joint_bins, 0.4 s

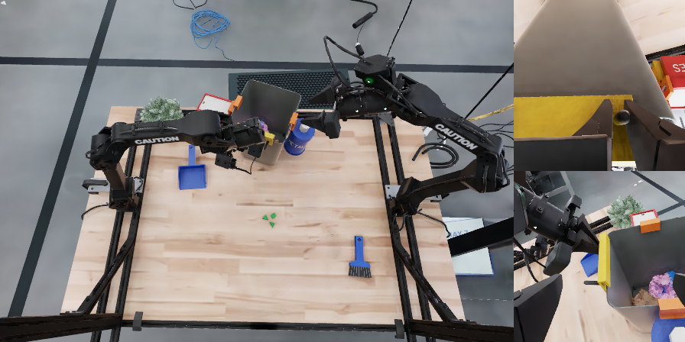R joints -29 73 83 -40 -18 8, 144 -107 367, 15 86 -48, 91 -31 -26, 79. L joints 10 101 101 -70 -31 124, 143 80 238, 55 -19 -81, 34 94 1, 7. Camera -312 22 1031, 40 0 -92, 2 -100 0

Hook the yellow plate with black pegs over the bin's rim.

128 128 128 128 128 128 254 127 125 121 133 126 129 0
